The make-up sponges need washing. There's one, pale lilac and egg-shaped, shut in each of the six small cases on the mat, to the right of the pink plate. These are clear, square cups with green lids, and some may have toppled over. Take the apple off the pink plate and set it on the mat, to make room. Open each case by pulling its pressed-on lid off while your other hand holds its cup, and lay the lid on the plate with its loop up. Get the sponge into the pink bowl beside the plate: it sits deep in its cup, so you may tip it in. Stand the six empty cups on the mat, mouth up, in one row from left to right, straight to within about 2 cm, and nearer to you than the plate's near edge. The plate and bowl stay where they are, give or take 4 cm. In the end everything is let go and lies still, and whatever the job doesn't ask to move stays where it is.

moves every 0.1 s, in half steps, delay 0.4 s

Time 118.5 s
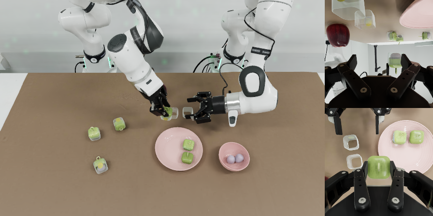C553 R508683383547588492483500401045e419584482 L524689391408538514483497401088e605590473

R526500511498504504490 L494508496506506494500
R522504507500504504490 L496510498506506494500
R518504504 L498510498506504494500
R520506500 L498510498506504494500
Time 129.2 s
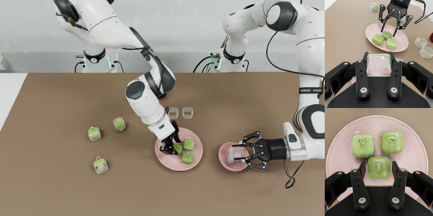C553 R519711355545588487472500404054e430606452 L568690341409540508498477597044e627618447

L500494502
L500494502
L500494502
L500494502
L500494502
L500494502
L500496504
L500498504
L500498504
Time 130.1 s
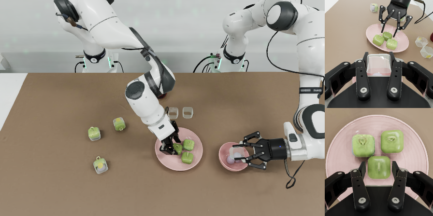C553 R518711355545588487471500404054e430606452 L568689341408540508499478598044e628617447

L500498504
R500492502 L500498504526490499490
R500486502 L500498504550478497490
R494472502 L500498504592462492490
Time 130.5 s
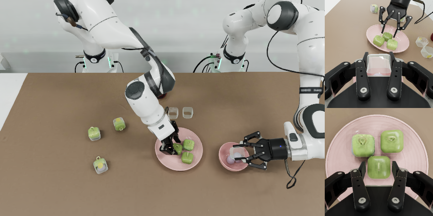C553 R518711355545588487471500404054e430606452 L568689340408539507499479598044e628617447

R488458504 L500498504620448491490
R474442507500496502500 L500496502634442489490
R476450509 L496492502604456493490
R466446513502494502500 L494486502608454495490
R448448519502492502500 L494482502620448493490
